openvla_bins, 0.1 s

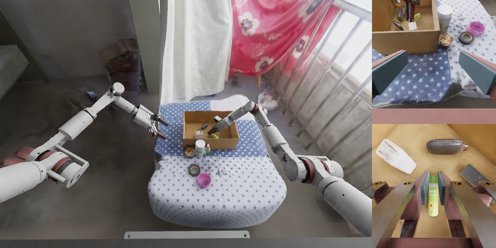R 147 46 1046, -43 39 81, 67 -46 58, 14. L -99 40 916, 71 51 48, -8 74 -67, 78. Base. Camera 848, 0 -66 -75

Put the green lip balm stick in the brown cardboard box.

128 128 128 128 128 128 42 128 128 128 128 128 128 253 128 128 128
